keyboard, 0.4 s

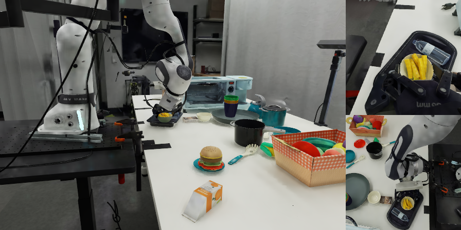R -46 313 1176, -27 71 65, 92 0 38, 87. Camera 348, 0 25 97, 100 0 0

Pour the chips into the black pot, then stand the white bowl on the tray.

-
